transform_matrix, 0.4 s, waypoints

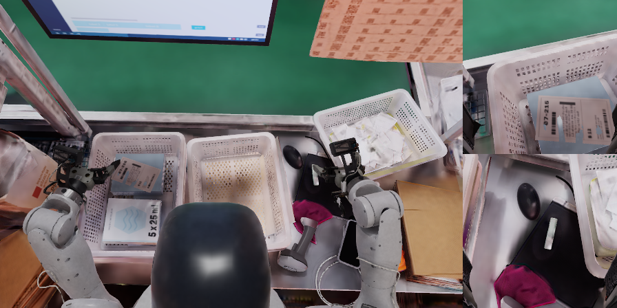R 476 -341 266, 77 22 -59, 28 -96 0, 121. L 460 357 307, 93 -24 -26, -25 -97 0, 121. Camera 42 -32 1259, 41 0 -91, 3 -100 1
right matrix: 0.569 0.278 0.774 0.476 0.167 -0.961 0.222 -0.341 0.805 0.003 -0.593 0.266; gripper: 0.121
left matrix: 0.255 -0.247 0.935 0.460 -0.064 -0.969 -0.238 0.357 0.965 0.001 -0.263 0.307; gripper: 0.121

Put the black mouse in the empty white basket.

right matrix: 0.647 0.392 0.653 0.532 0.300 -0.919 0.255 -0.309 0.701 0.031 -0.713 0.158; gripper: 0.094
